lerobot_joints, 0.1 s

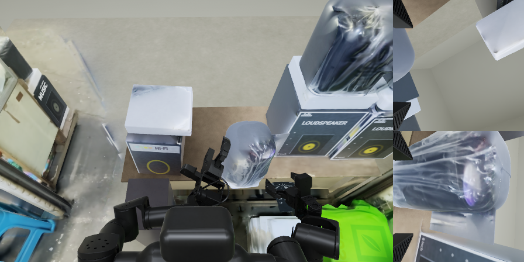R joints 27 -11 -36 -154 -6 68 43, 373 -346 281, 78 22 -59, 27 -96 -2, 108. L joints -37 13 -83 -105 63 -51 62, 485 -98 392, 96 -26 -10, -3 -46 89, 107. Camera -11 -11 1258, 53 1 -85, 0 -100 -1
{"right_j1.pos": 27.4, "right_j2.pos": -10.8, "right_j3.pos": -35.6, "right_j4.pos": -154.3, "right_j5.pos": -6.5, "right_j6.pos": 68.5, "right_j7.pos": 43.4, "right_grip.pos": 100, "left_j1.pos": -37.4, "left_j2.pos": 13.1, "left_j3.pos": -82.8, "left_j4.pos": -105.4, "left_j5.pos": 63.4, "left_j6.pos": -51.2, "left_j7.pos": 61.9, "left_grip.pos": 100}

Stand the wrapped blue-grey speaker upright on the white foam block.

{"right_j1.pos": 27.4, "right_j2.pos": -10.8, "right_j3.pos": -35.6, "right_j4.pos": -154.3, "right_j5.pos": -6.5, "right_j6.pos": 68.5, "right_j7.pos": 43.4, "right_grip.pos": 100, "left_j1.pos": -45.9, "left_j2.pos": 13.9, "left_j3.pos": -88.6, "left_j4.pos": -102.8, "left_j5.pos": 64.3, "left_j6.pos": -44.0, "left_j7.pos": 68.0, "left_grip.pos": 100}
